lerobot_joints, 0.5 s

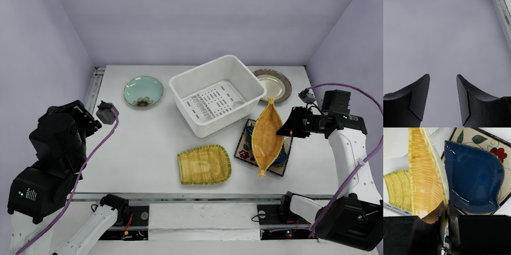R joints -16 66 61 -55 -33 -3, 262 -285 182, 54 40 -74, 8 -90 -43, 2. L joints -18 39 74 -54 -38 69, 197 386 398, 90 35 -26, -18 -25 -95, 42. Camera -115 46 863, 50 -1 -87, -1 -100 0
{"right_j1.pos": -16.2, "right_j2.pos": 66.5, "right_j3.pos": 60.9, "right_j4.pos": -54.6, "right_j5.pos": -32.8, "right_j6.pos": -3.3, "right_grip.pos": 2, "left_j1.pos": -18.2, "left_j2.pos": 39.1, "left_j3.pos": 74.5, "left_j4.pos": -54.2, "left_j5.pos": -37.8, "left_j6.pos": 68.6, "left_grip.pos": 44}

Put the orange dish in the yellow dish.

{"right_j1.pos": 41.1, "right_j2.pos": 44.3, "right_j3.pos": 29.0, "right_j4.pos": -26.9, "right_j5.pos": 22.1, "right_j6.pos": 71.8, "right_grip.pos": 0, "left_j1.pos": -18.2, "left_j2.pos": 39.1, "left_j3.pos": 74.5, "left_j4.pos": -54.2, "left_j5.pos": -37.8, "left_j6.pos": 68.6, "left_grip.pos": 44}
